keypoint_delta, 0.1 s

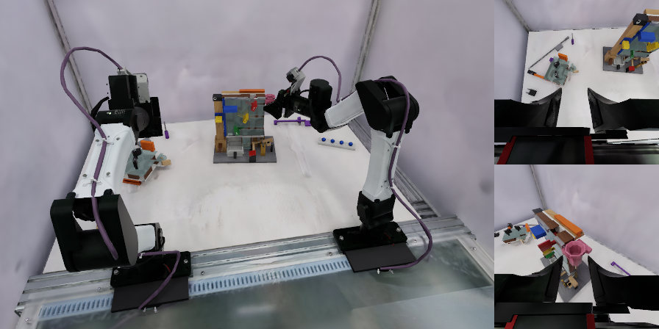R 87 514 968, -79 -1 62, 62 -1 79, 52. L -283 459 721, -11 44 89, 99 0 12, 54. Camera 727, 0 63 77, 100 0 0

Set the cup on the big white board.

R501500500497500495501500503 L500500500504500501496500499
